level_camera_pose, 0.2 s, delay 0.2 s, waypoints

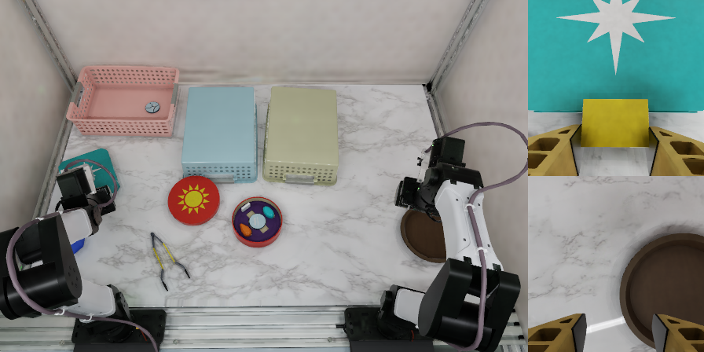R 370 842 430, 9 94 32, 97 0 -26, 46. L -429 931 479, -27 75 60, 91 0 41, 40. Camera 969, 1 86 51, 100 -1 0
R593710358509594532597500474046 L393733370473575560591500541040

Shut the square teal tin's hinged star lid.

R582710367498593536600502499036 L392732370474574561592499540058
